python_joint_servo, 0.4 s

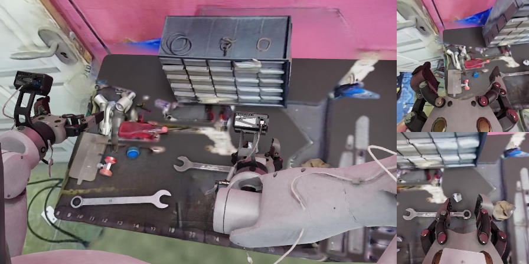R joints 0 -55 -42 -114 71 52 -61, 425 -156 81, 77 -5 -63, -7 -100 -1, 57. L joints 90 -84 -93 -127 77 -6 -65, 450 243 203, 79 -13 -59, -14 -99 2, 121. Camera 103 -191 871, 40 20 -89, 11 -98 -18
right.servo_j([-0.007, -0.966, -0.727, -1.991, 1.247, 0.909, -1.073])
right.gripper.move(0.057)
left.servo_j([1.572, -1.470, -1.629, -2.224, 1.343, -0.100, -1.128])
left.gripper.move(0.121)

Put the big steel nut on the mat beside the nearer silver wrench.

right.servo_j([0.182, -0.827, -0.805, -2.190, 1.261, 0.934, -1.067])
right.gripper.move(0.066)
